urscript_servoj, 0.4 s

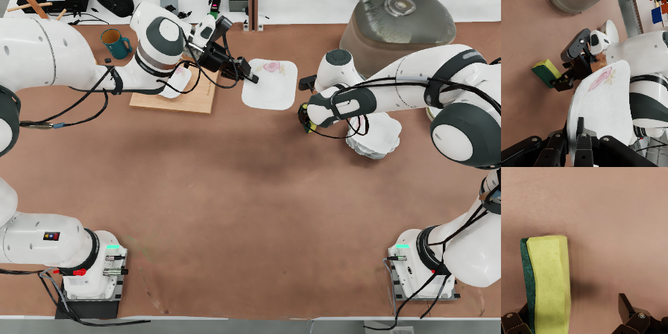R joints 39 26 -8 -124 5 149 11, 477 -235 31, 0 -3 -100, 30 -95 3, 89. L joints -2 19 -38 -112 -61 137 33, 473 7 293, -14 -82 -56, -36 -49 80, 10. Camera -92 7 1032, 36 1 -93, 0 -100 -1
servoj([0.6878, 0.4508, -0.1340, -2.1671, 0.0955, 2.6006, 0.1854]) # right
rq_move(0) # right
servoj([-0.0332, 0.3241, -0.6629, -1.9551, -1.0656, 2.3934, 0.5813]) # left
rq_move(226) # left

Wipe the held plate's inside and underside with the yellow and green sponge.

servoj([0.6023, 0.3738, -0.1291, -2.1978, 0.1161, 2.5568, 0.0746]) # right
servoj([-0.0332, 0.3265, -0.6629, -1.9513, -1.0656, 2.3934, 0.5813]) # left
rq_move(254) # left
